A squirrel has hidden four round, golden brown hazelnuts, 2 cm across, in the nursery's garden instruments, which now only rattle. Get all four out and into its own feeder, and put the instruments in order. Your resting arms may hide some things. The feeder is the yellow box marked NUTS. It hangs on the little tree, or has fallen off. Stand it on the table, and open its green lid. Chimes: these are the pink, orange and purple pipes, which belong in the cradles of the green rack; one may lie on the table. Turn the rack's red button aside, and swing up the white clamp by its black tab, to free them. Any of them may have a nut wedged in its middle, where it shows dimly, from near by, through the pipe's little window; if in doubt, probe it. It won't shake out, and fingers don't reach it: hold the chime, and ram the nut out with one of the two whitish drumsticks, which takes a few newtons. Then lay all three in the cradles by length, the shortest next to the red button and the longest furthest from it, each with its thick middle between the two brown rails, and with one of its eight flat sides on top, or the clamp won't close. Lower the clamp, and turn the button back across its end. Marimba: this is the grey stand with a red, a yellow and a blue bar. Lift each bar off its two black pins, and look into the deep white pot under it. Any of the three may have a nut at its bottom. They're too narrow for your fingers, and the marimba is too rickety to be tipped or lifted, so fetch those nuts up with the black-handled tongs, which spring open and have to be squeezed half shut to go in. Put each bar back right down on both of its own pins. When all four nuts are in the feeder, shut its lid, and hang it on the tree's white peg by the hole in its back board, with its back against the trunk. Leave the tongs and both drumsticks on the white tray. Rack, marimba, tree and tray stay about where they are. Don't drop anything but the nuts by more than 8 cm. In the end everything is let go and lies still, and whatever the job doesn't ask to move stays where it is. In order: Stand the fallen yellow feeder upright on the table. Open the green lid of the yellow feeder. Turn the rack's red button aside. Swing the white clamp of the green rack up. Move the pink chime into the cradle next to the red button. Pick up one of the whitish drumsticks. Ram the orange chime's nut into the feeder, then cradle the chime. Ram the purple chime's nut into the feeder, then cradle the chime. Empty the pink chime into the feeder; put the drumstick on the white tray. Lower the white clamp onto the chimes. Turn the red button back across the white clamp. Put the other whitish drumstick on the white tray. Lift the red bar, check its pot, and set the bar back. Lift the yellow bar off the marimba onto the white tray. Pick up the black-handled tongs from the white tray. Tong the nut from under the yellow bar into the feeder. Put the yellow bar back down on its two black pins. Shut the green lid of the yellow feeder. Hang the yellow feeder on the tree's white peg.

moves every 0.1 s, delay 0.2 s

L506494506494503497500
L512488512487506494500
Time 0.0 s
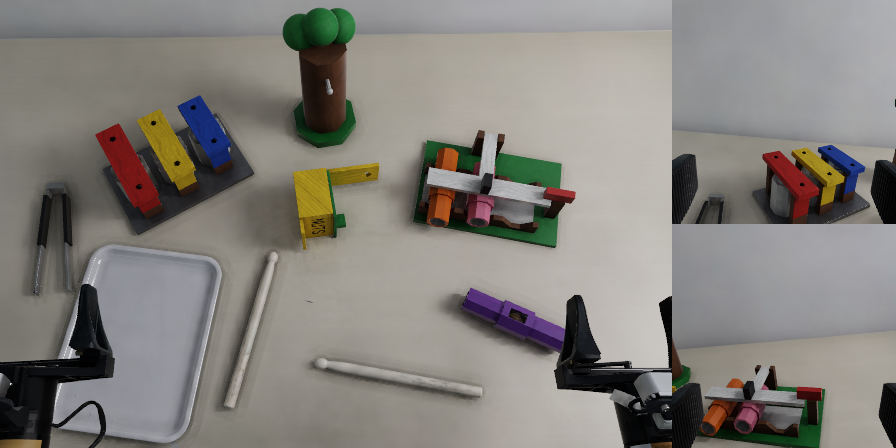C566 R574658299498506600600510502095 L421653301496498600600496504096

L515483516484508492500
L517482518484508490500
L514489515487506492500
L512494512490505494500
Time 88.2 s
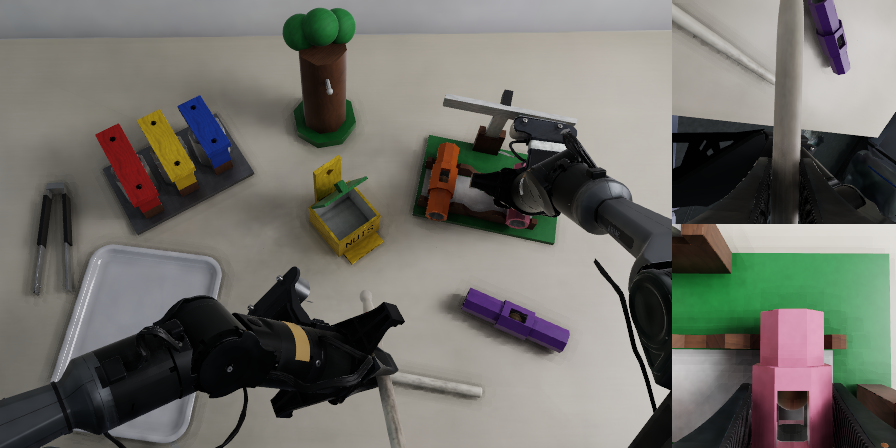C566 R567707355509592538597500477038 L511665283564576506567440543014

hold
hold
hold
hold
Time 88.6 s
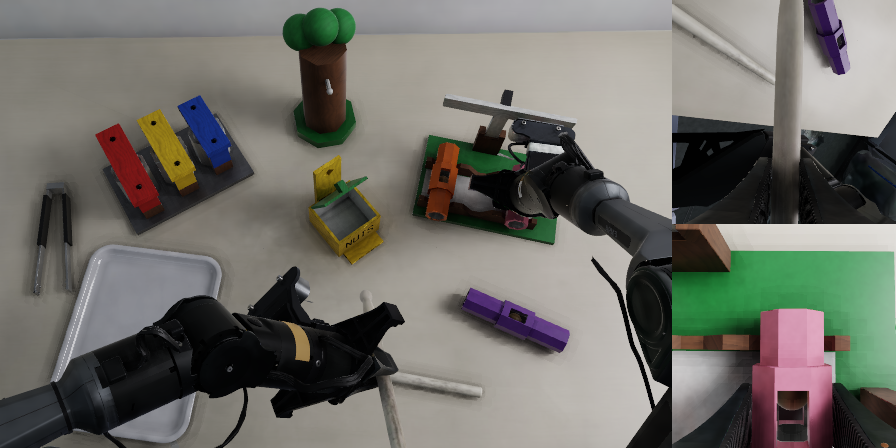C566 R567708355509592539597500477038 L511665283564576506567440543014

R500501499499501500514
R499501499499501500509
R500501499500500500505
hold
hold
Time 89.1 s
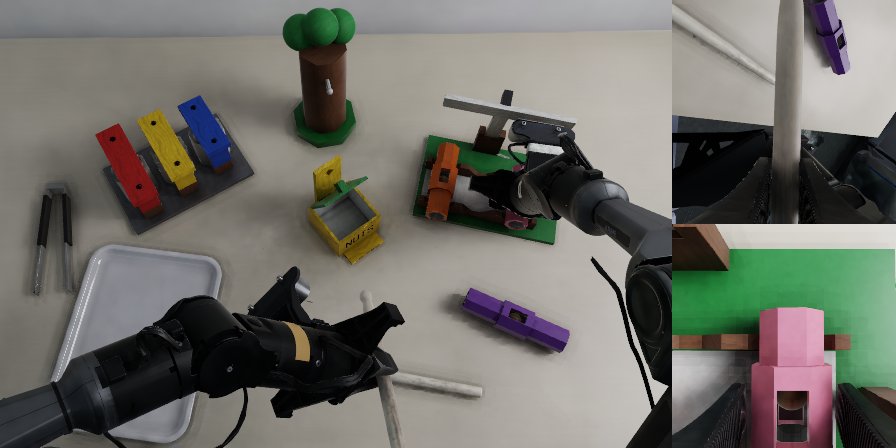C566 R567709355509592539597500477047 L511665283564576506567440543014

hold
R498485493
R495471487
R488462485
R479459486
R468473493
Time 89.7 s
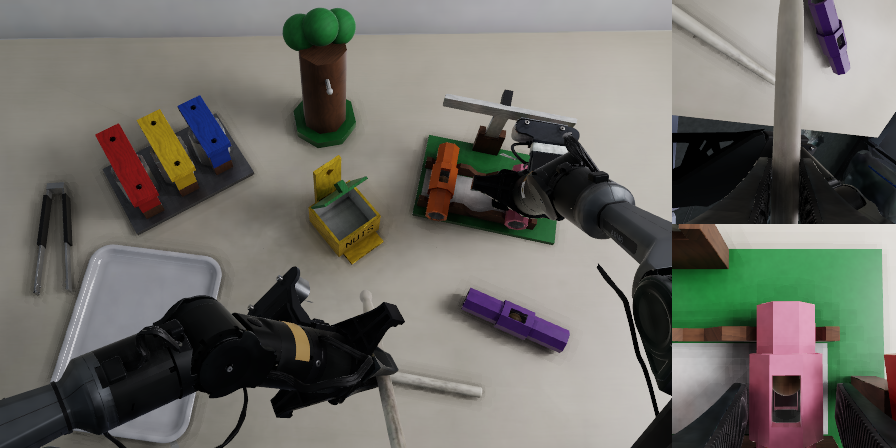C566 R567702353509592539597500476047 L511665283564576506567440543014

R461483502
R456489509
R470494508
R471497507
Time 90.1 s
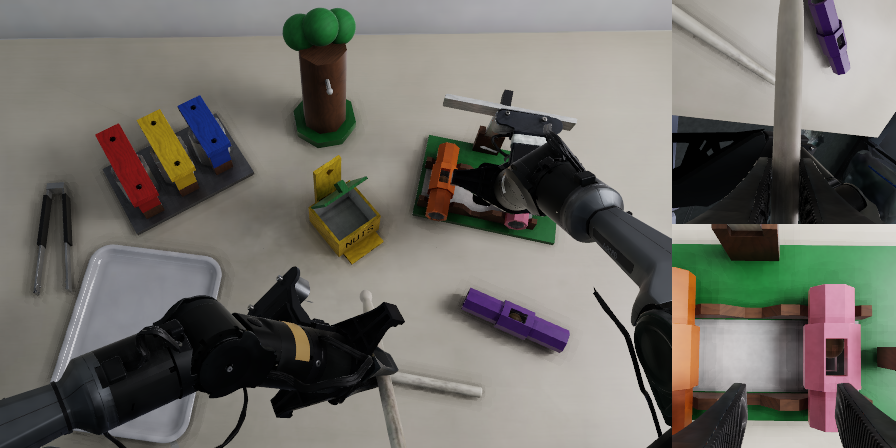C566 R553696352508592539597501477047 L511665283564576506567440543014

R467498508
R462497510500501500500
R467506513
R477513514
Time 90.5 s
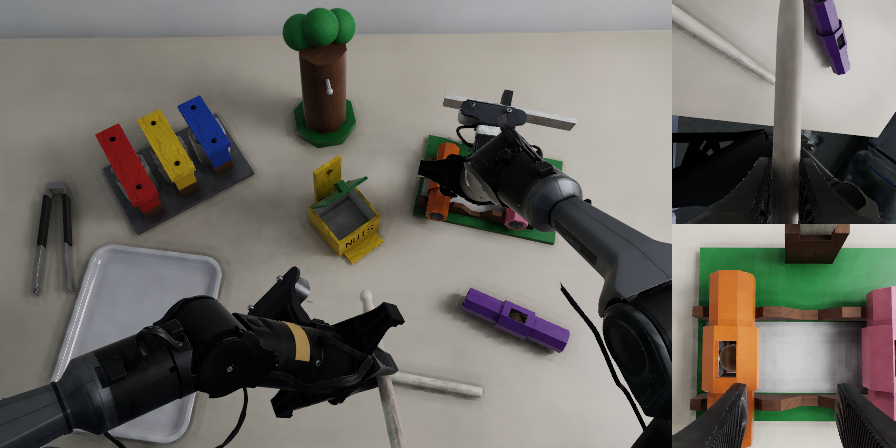C566 R544696355509592539597500477047 L511665283564576506567440543014

R487513511
R495513510
R498511510
R499510511502501501500
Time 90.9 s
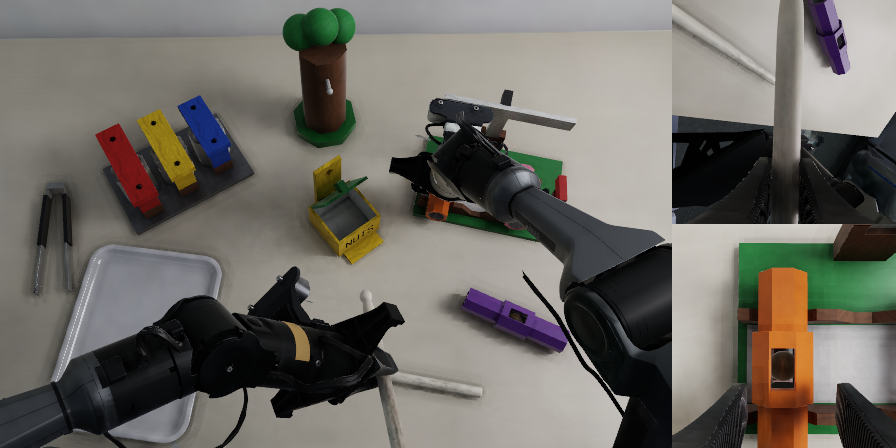C566 R539701358510592537597499476047 L511665283564576506567440543014

R499507510
R500505510
R500504510
R500504510
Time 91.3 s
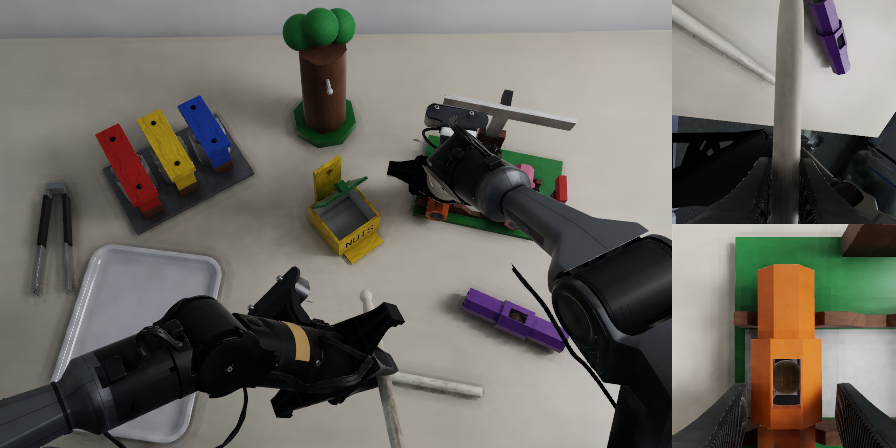C566 R539706359510592537597499476047 L511665283564576506567440543014

R500504509
R499504509
R499502508
R499499507
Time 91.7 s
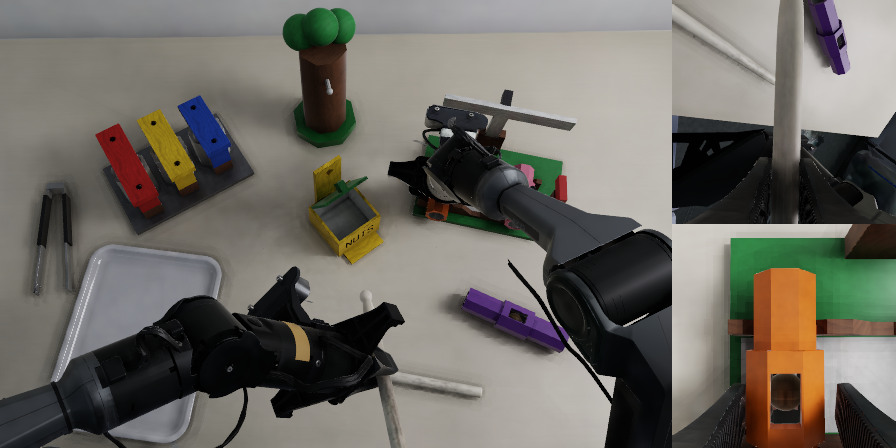C566 R540708360510592537597499476047 L511665283564576506567440543014

R499497506
R499496506
R499496506
R499496506
R499496504
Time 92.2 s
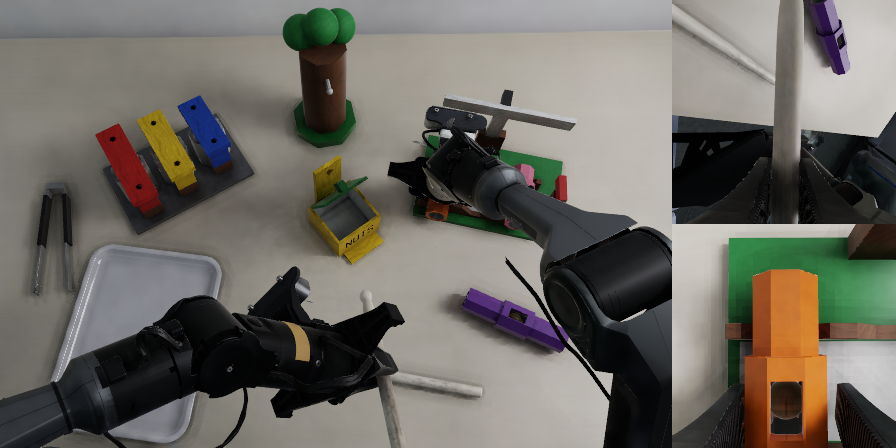C566 R539709361510592538597500476047 L511665283564576506567440543014

R499498503
hold
hold
hold
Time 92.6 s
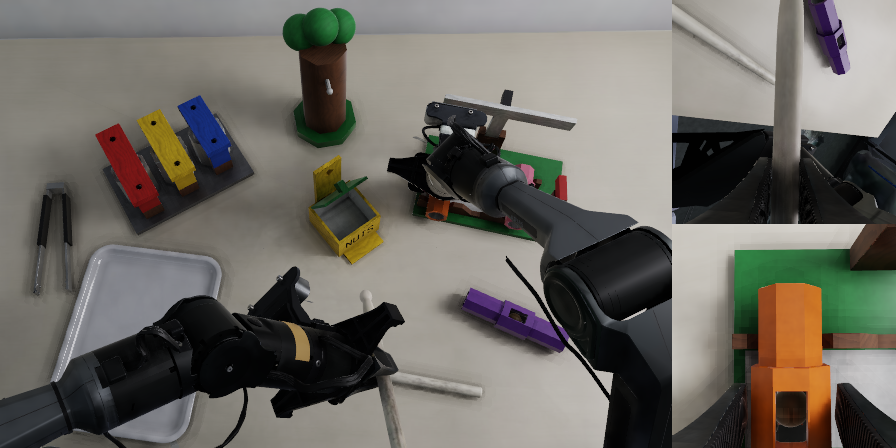C566 R539708362509592539597501476047 L511665283564576506567440543014

hold
R500500499500500500481
R500500499500500500481
R500500499500500500491
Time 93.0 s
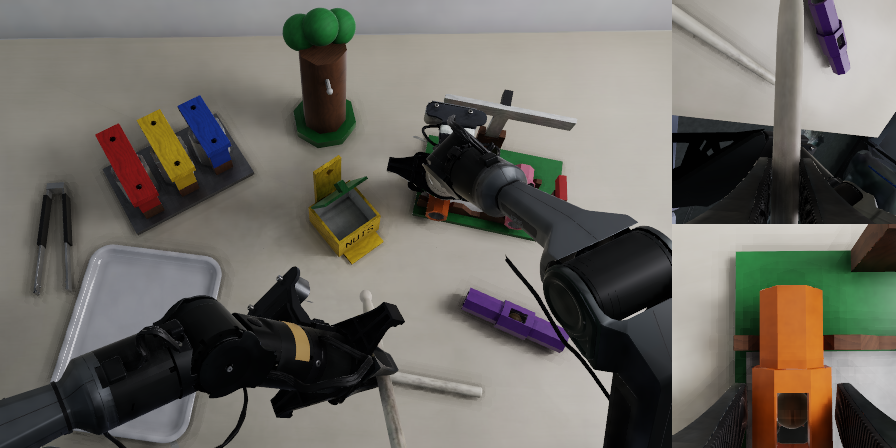C566 R539708362509592539597501476038 L511665283564576506567440543014

R500500500500500500491
R500500500500500500491
R500485499
R501470499
R501472499
R492471492498499507490
R485474483495499513490
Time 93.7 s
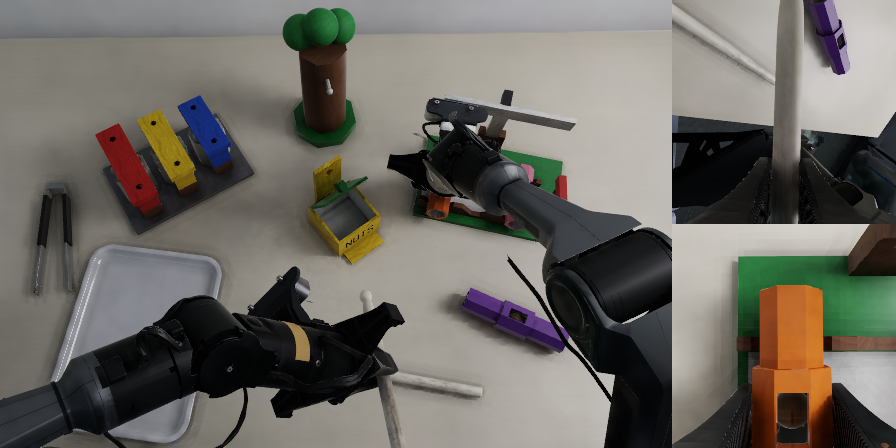C566 R539704362510592539597500476038 L511665283564576506567440543014

R477478476492499519490
R474483471490499521490
R473488468489498522490
R473490467489498523490
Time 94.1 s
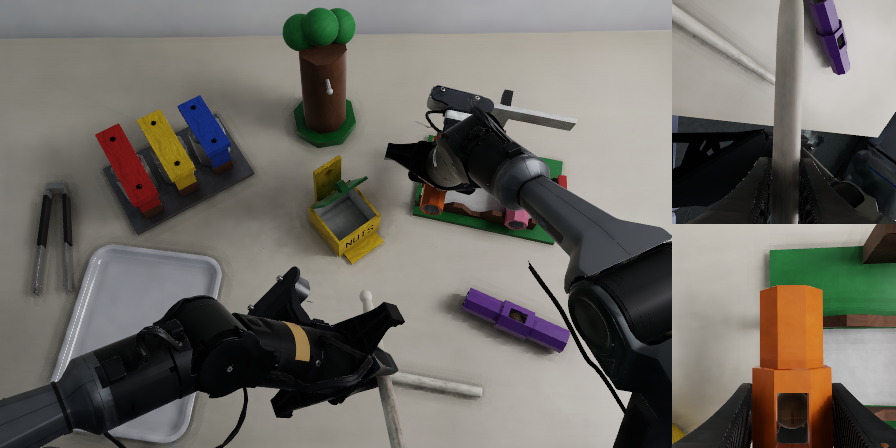C566 R532696356490594532595518476038 L511665283564576506567440543014

R472489468489498524490
R472487468490498524490
R471486468490498524490
R470486468490498524490
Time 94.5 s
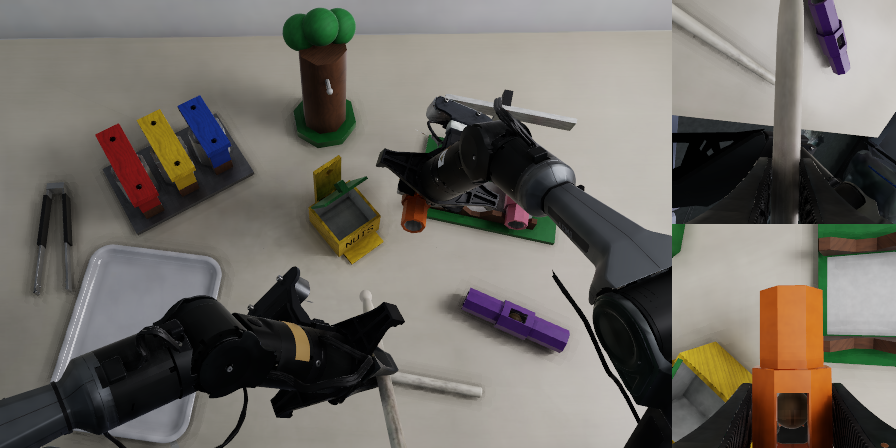C566 R524694347467592522588539473038 L511665283564576506567440543014

R470486468490497524490
R470485469490497525490
R470484469490497525490
R470483469490497525490
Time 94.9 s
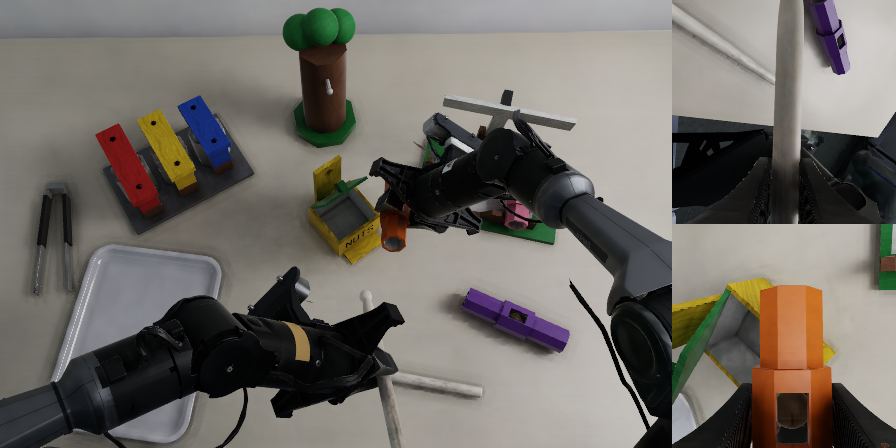C566 R516691339447584513578554470038 L511665283564576506567440543014

R470483468490497525490
R471483469491498525490
R478485478494498519490
R486495488497499513490
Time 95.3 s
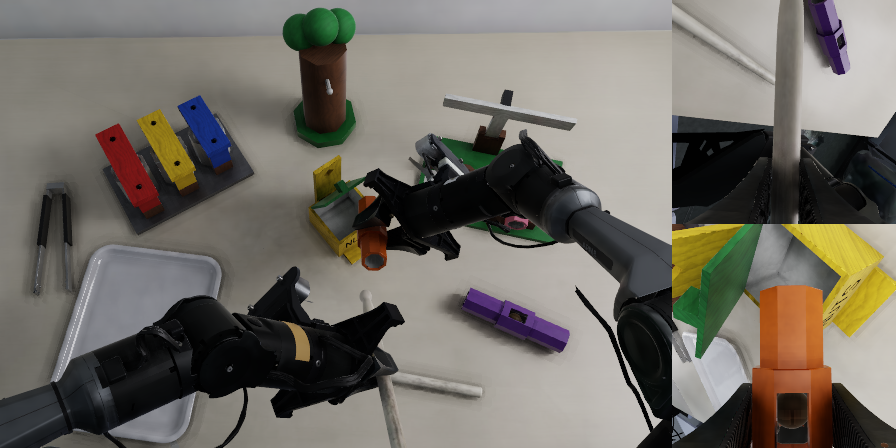C566 R507688330426567504561570463038 L511665283564576506567440543014

R491504494499499508490
R494511496499499505490
R495512496498499504490
R496508497498499503490
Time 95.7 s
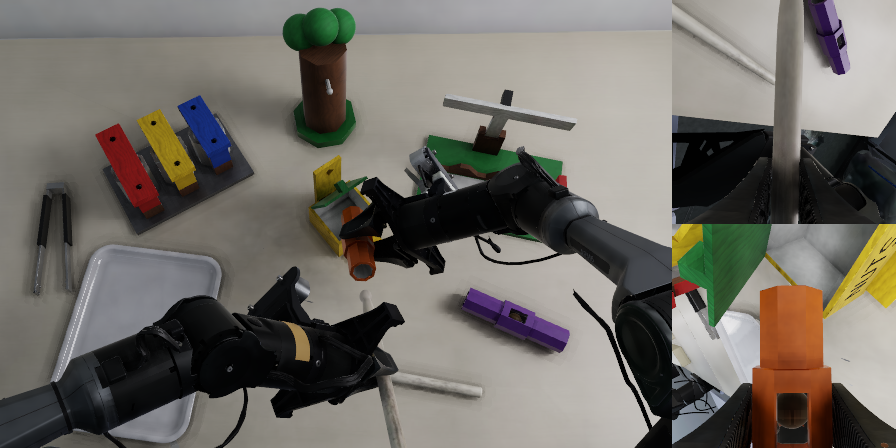C566 R504690328422562503557574463038 L511665283564576506567440543014

R497502498499499503490
R497499498
R497498498 L501499498500499499490
R497497498 L501498496
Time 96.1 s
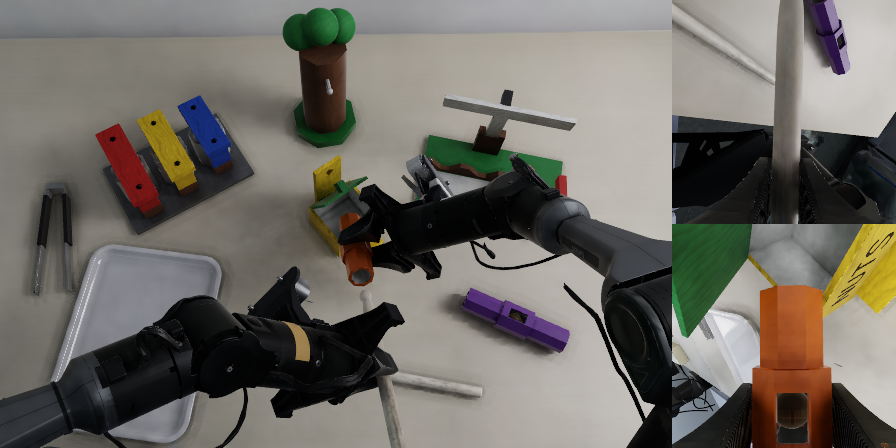C566 R504692328421562502557574463038 L511665283564576506567440543014

R498497498 L501499499
R498497497 L500501503
R498498497 L499502507
R499499497 L499503508
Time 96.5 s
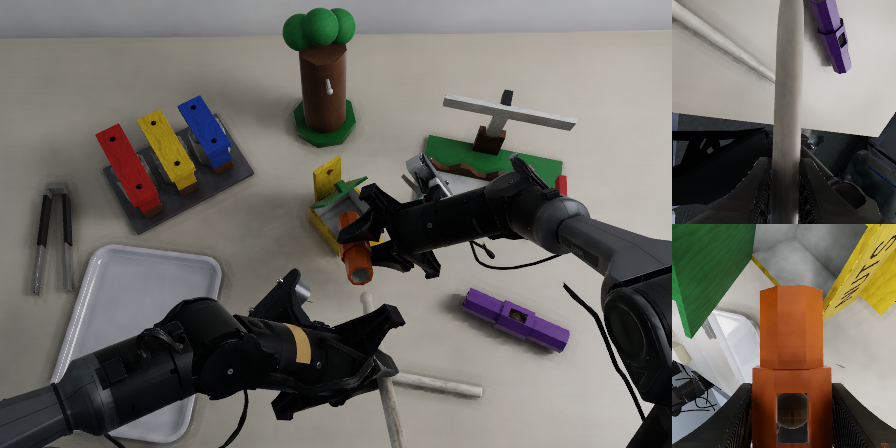C566 R503691328420560502555575463038 L511665283564576506567440543014

R500500498 L499503506
L500504504
L500504503
L500504502
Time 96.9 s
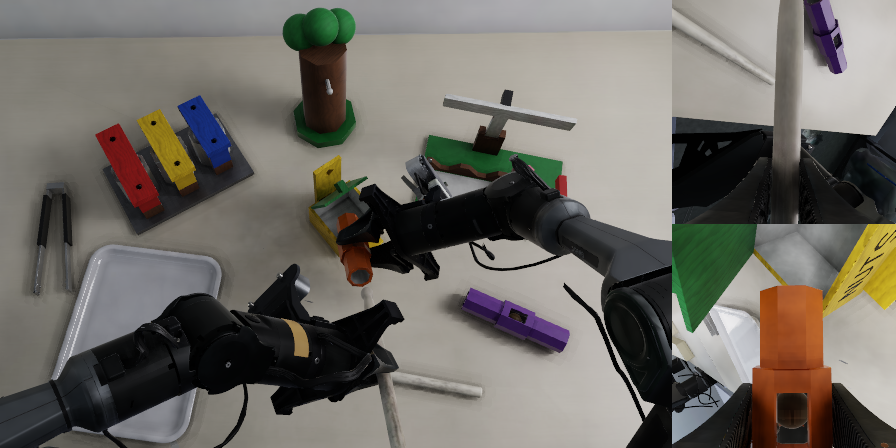C566 R503691328420560502555575463038 L511665284565576506567439542014

L500504502
L500504502
L500504502
L499503502
hold
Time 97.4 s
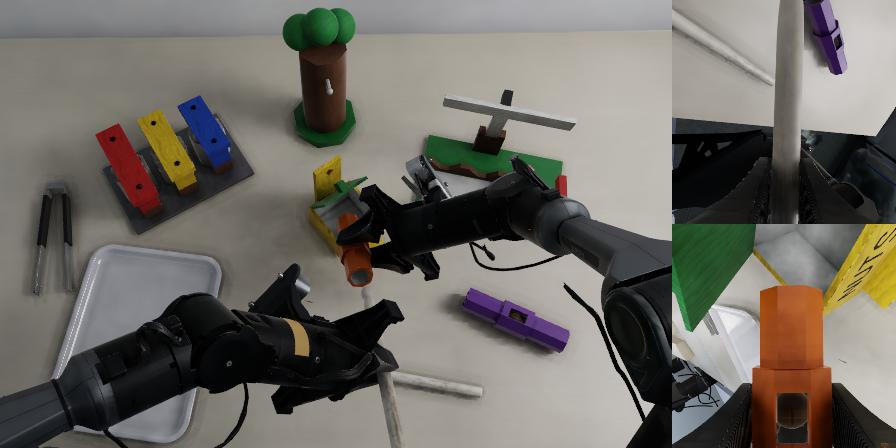C566 R503691328420560502555575463038 L511666284565576506567439543014

hold
hold
hold
L500502504
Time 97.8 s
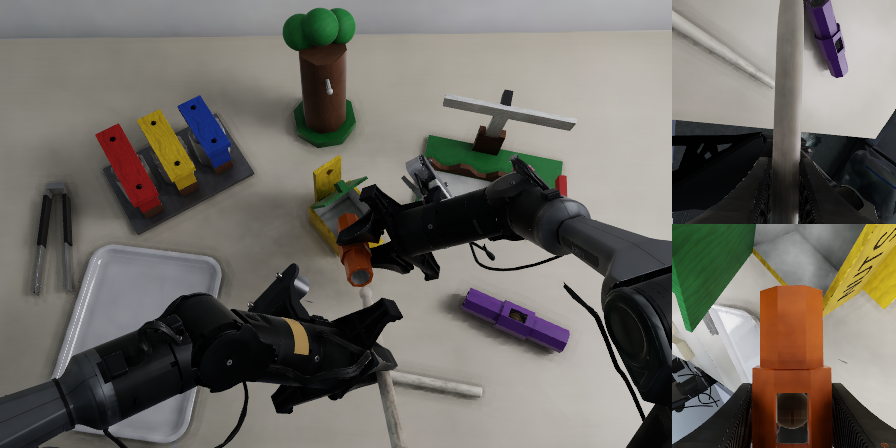C566 R503691328420560502555575463038 L511666285565576507566439544014

L500505507
L500507510
L499507510
L499506510
L499506510
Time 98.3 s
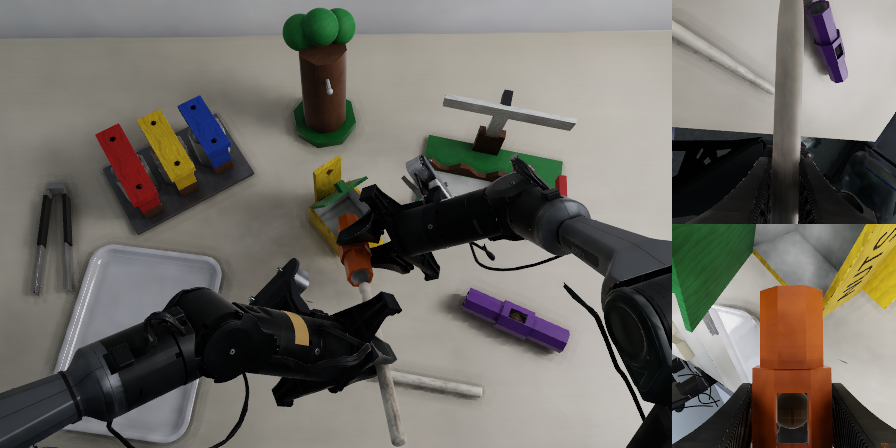C566 R503691328420560502555575463038 L511668288565576507566439544014

L498507513
L498509516
L497511518
L497512519
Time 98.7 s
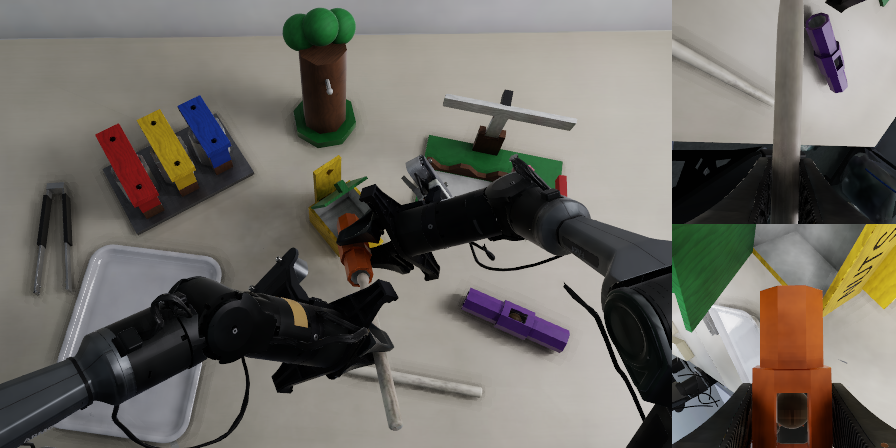C566 R503691328420560502555575463038 L510670292565576507566439544014

L498511518
L498510517
L499507514
L500505512
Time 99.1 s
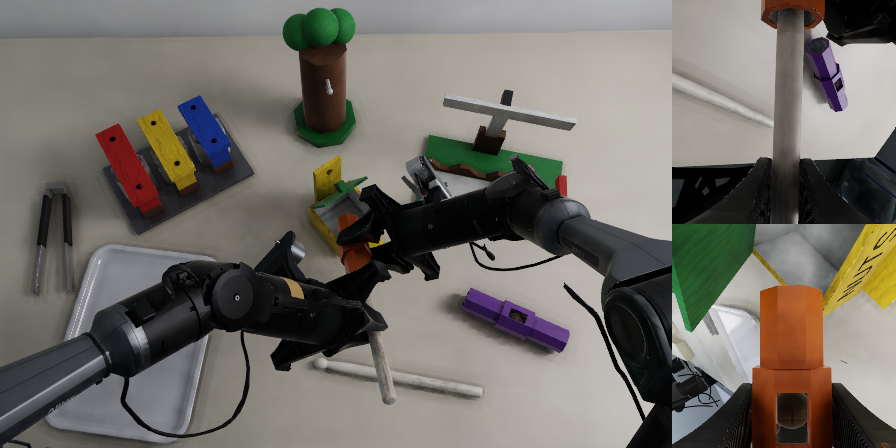C566 R503691328420560502555575463038 L509675299565576507566439544014

L500504511
L499504512
L499504512
L500503511
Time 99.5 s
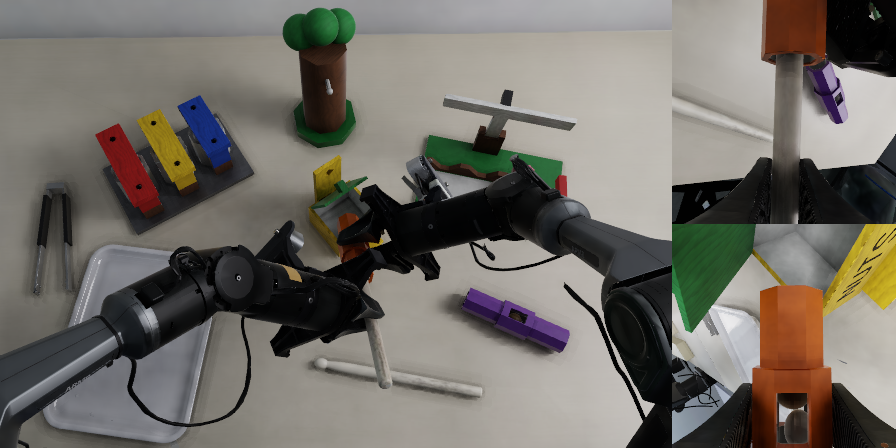C566 R503691328420560502555575463038 L508678303565576507566439544014

L502500506
L503498502
L505490487
L507483474
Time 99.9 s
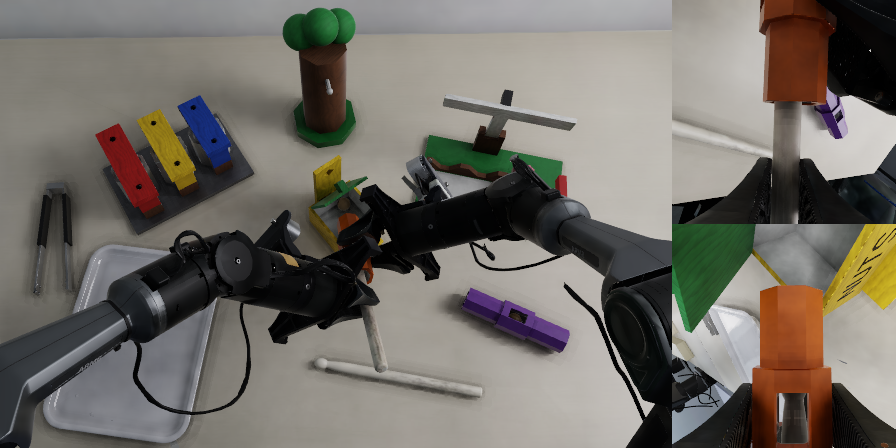C566 R503691328420560502555575463038 L507680306565576508566439544014

L507478465
L506476461
L504479464
L503482469
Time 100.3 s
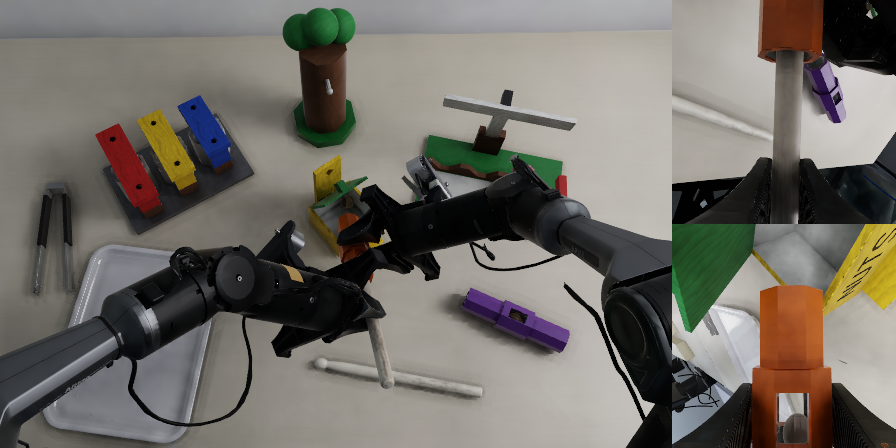C566 R503691328420560502555575463038 L510674297565576507566439544014

L503484475
L502489483
L501490486
L501490487
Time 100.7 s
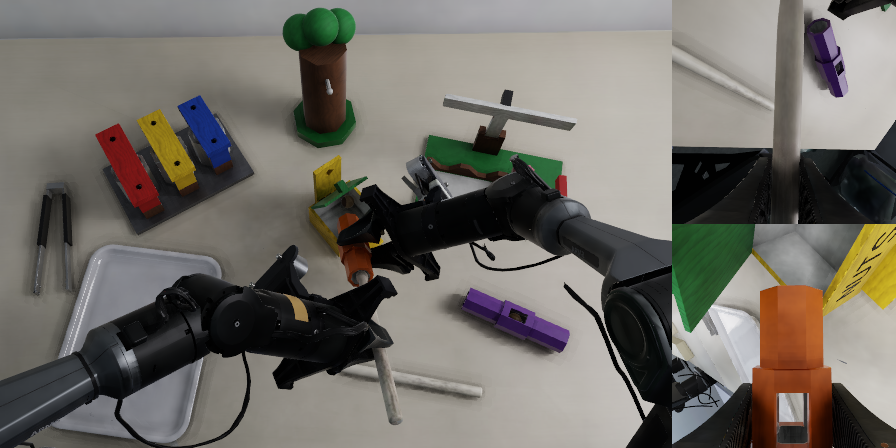C566 R503691328420560502555575463038 L510670291565576507566440545014

L501490486
L501490487
L501491488
L501491489
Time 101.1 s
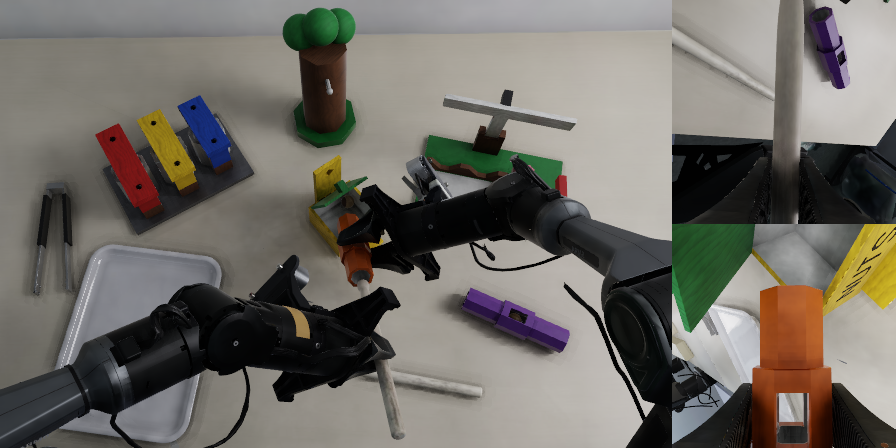C566 R503691328420560502555575463038 L511669287565576507566440545014

L501491490
L501491491
L501492494
L501493496
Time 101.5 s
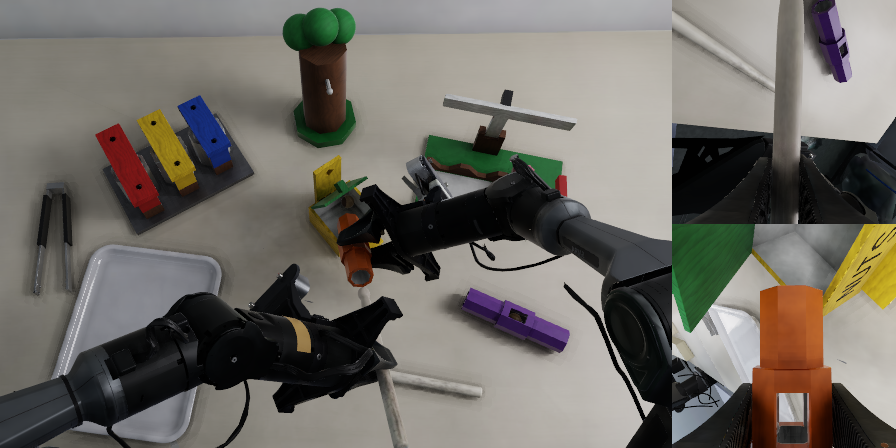C566 R503691328420560502555575463038 L511668285564576507566440545014

L501493497
L501493497
L501493497
L501494497
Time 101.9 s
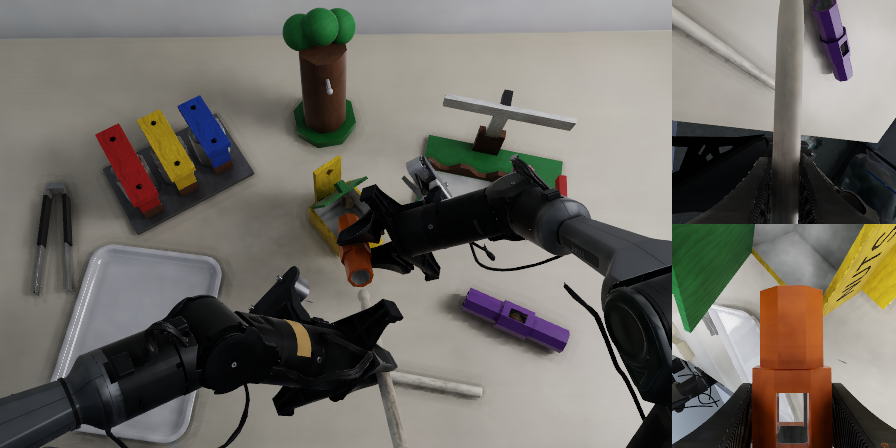C566 R503691328420560502555575463038 L511667284564576507566440545014

L501496498
L501497499
hold
hold
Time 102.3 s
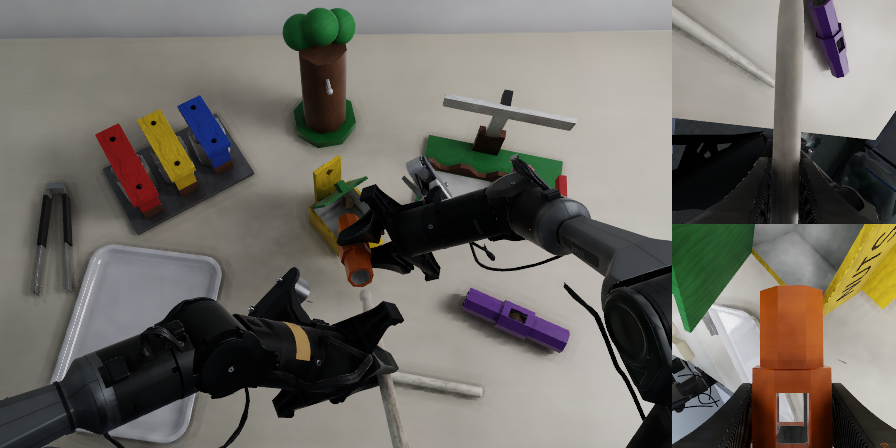C566 R503691328420560502555575463038 L511666284565576507566439544014

hold
hold
hold
R501485499 L501494489
R503470497501501499490 L503488478
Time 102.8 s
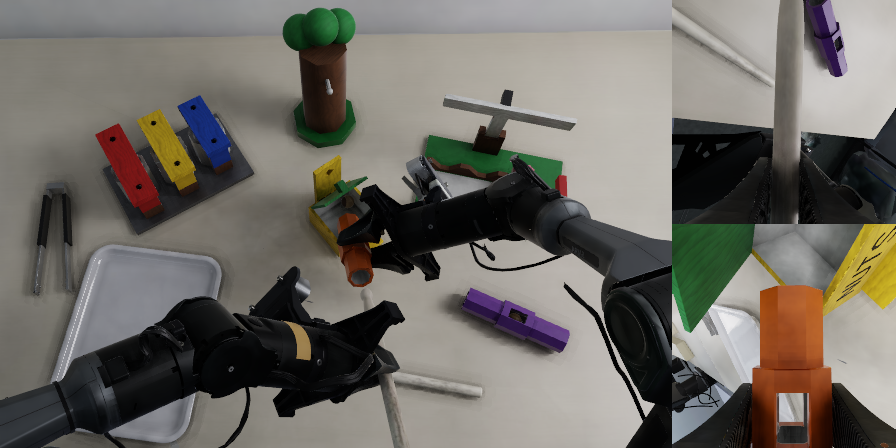C566 R503691328420560502555575463038 L511666284565576507566439544014

R502473497 L502490482
R513485508505500491490 L500495491
R525499517507500484490
R534506524510501479490
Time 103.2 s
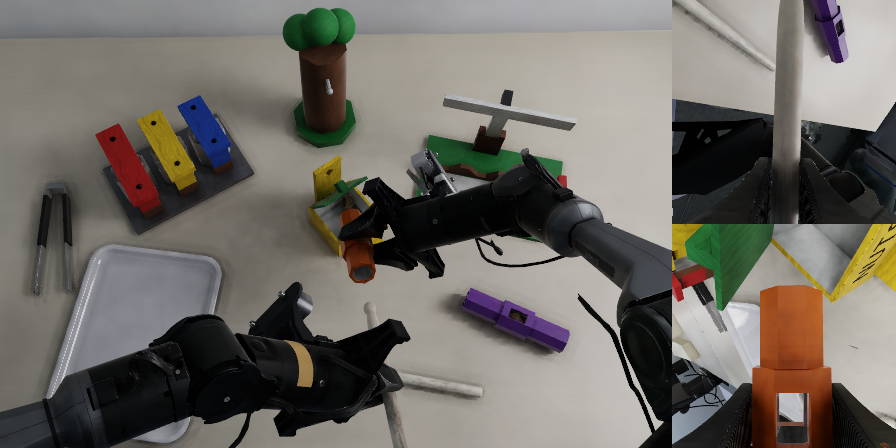C566 R504685327421561503555574461038 L512663279565576507566439544014

R540509529512502477490
R541509532513503476490
R541508533513503476490
R541507534513503476490
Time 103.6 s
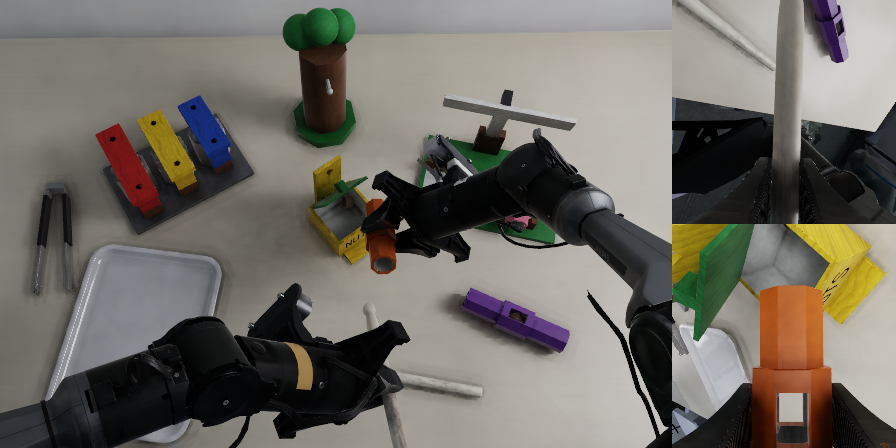C566 R517689333440580507574559468038 L512663278565576507566439544014

R541506534513503477490
R541507534514503477490
R540508534514502477490
R540508535513502477490
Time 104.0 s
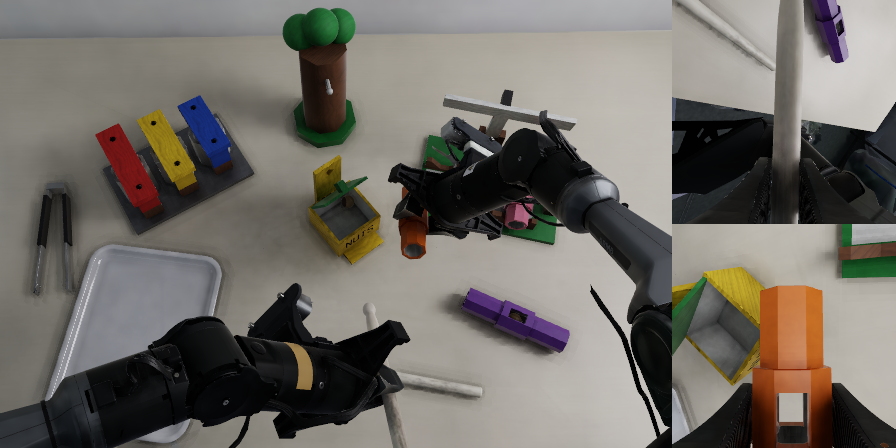C566 R527691340459590515586544473038 L512663279565576507566439544014

R540508535513502477490
R527504527510501484490
R524503525510501486490
R522503524510501487490
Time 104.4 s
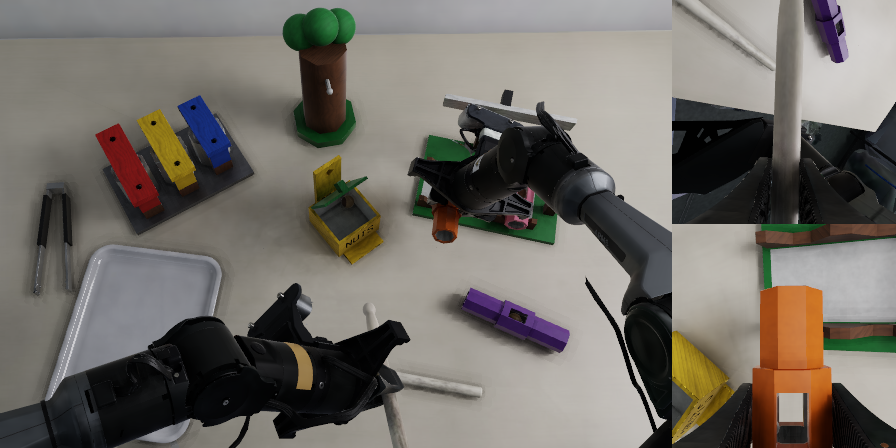C566 R541695348483595525594523474038 L512663279565576507566439544014

R521502525510500486490
R514500520509500490490
R511499518508499492490
R509499517507499493490
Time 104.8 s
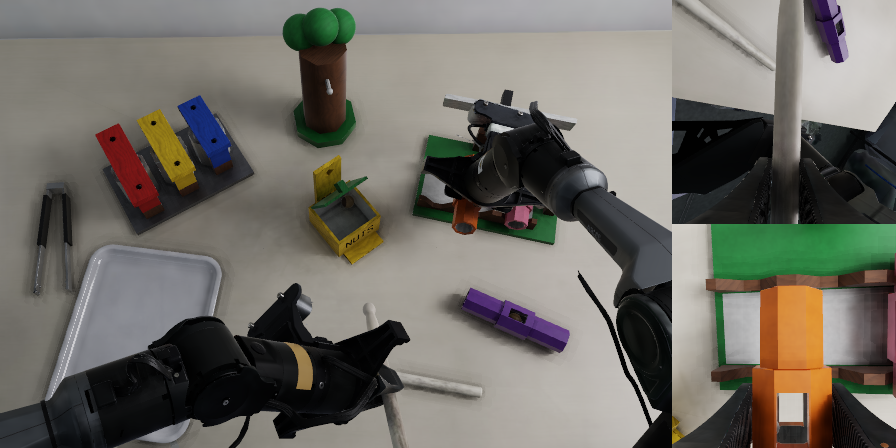C566 R548697352497595530596512474038 L512663279565576507566439544014

R509500517507499493490
R507499516507499494490
R506498516507499495490
R505498515506498496490
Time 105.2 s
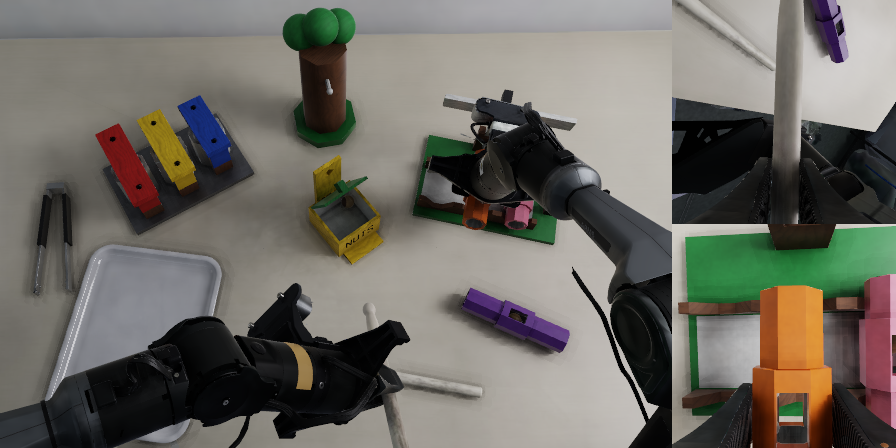C566 R551698354504595532596505474038 L512663279565576507566439544014

R504498515506498496490
R504498515506498496490
R502497513506499497490
R500496511505499499490
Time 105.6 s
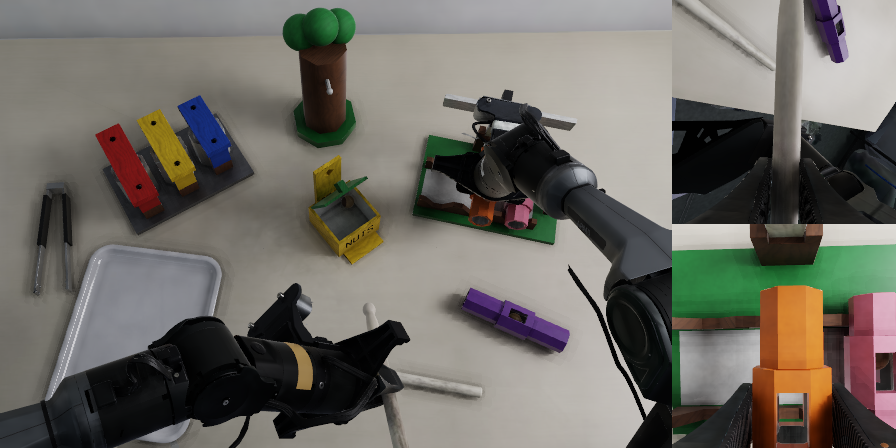C566 R554699356509593535597500474038 L512663279565576507566439544014

R498496510504498500490
R497496509504498500490
R497496509504498500490
R497496509504498501490
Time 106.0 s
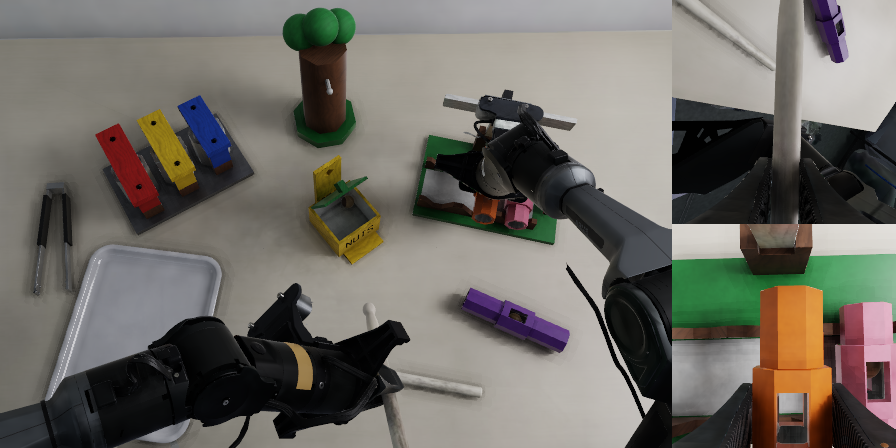C566 R554699356510593535596500474038 L512663279565576507566439544014

R497497508503498500490
R498498505
R499499502
hold
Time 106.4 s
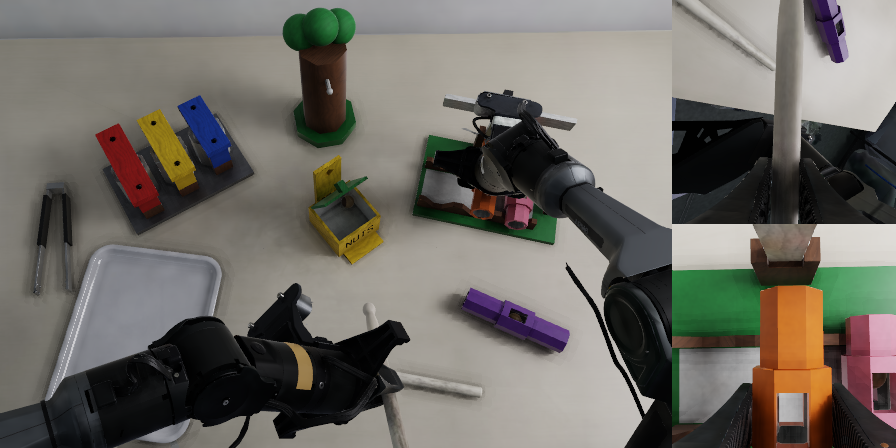C566 R554698359509592538597501475038 L512663279565576507566439544014

hold
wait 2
R501508501
R501515501499500501490
R501514501
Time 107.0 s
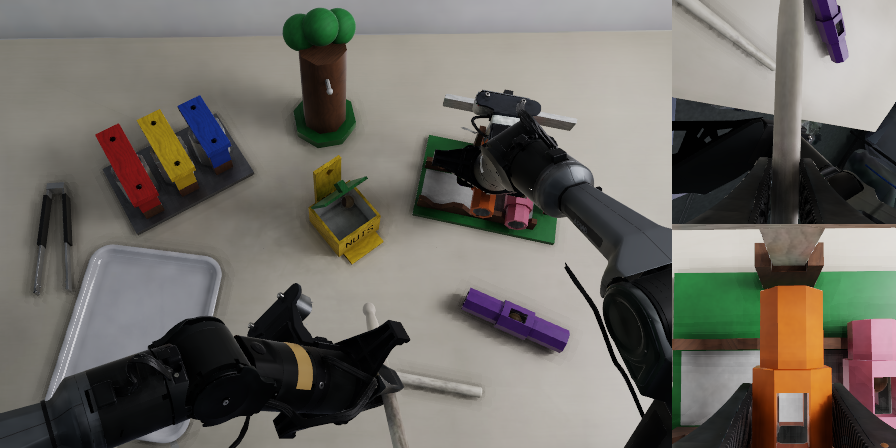C566 R553699359509592539597501476038 L512663279565576507566439544014

R502515499
R502515497
R503515497
R504515496
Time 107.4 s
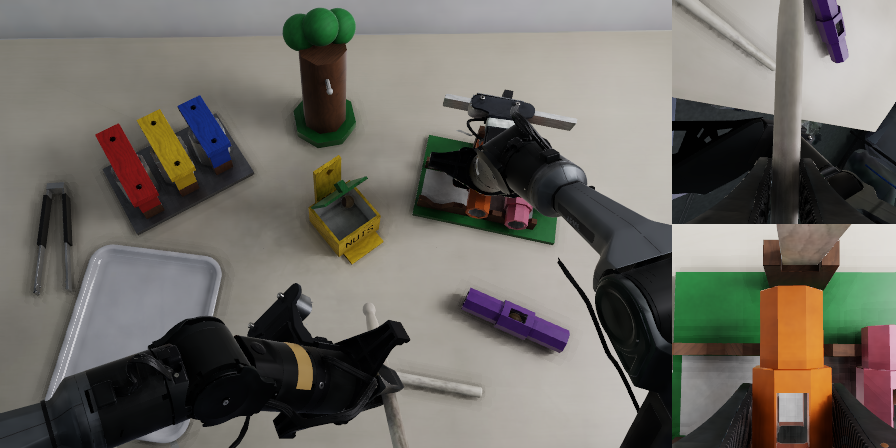C566 R552702360508592539597502477038 L512663278565576507566439544014

R504510496
R504510496
R504511497
R504512497
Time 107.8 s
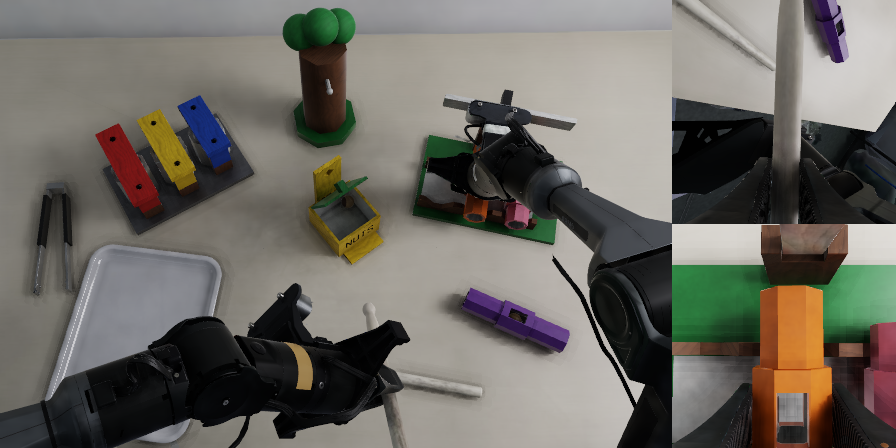C566 R552705360508592539597502477038 L512663278565576507566439544014

R504512496
R504508496
R504506496
R504506495
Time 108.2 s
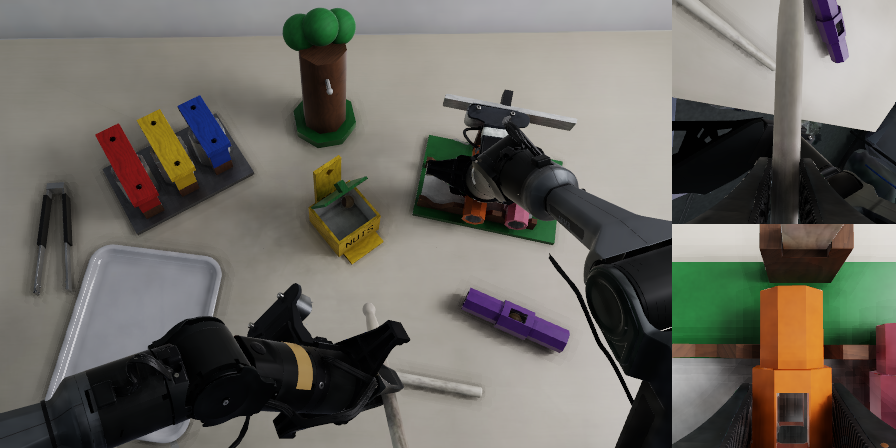C566 R552707360508592539597502477038 L512663278565576507566439544014

R504506495
R504506495
R504505495
R503505496
R502503497
